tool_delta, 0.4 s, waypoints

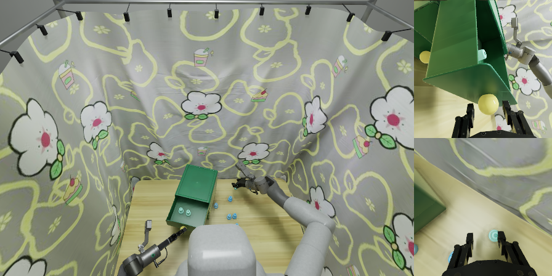R 192 1151 694, -40 75 52, 79 0 61, 38. L -108 1065 367, 74 21 64, 34 -94 -8, 45. Camera 1257, 1 73 68, 100 -1 0

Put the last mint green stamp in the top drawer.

R469522542497500503501 L500500500500500500501
